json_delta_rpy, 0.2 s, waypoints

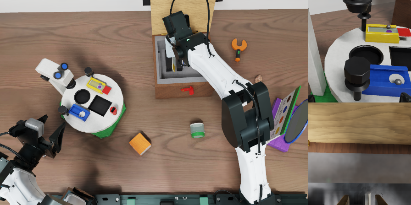R 533 -53 114, 59 -3 -81, 5 -100 7, 18. L 234 333 176, 89 -37 -26, -38 -93 1, 60. Camera 19 23 914, 35 2 -94, 0 -100 -2

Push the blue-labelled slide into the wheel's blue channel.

{"right": {"position": {"x": -1.4, "y": -3.8, "z": -7.3}, "rotation": {"roll": -0.9, "pitch": 0.6, "yaw": -0.6}}, "left": {"position": {"x": -0.1, "y": 0.0, "z": -0.1}, "rotation": {"roll": 0.0, "pitch": 0.1, "yaw": 0.0}, "grip": 0.65}}
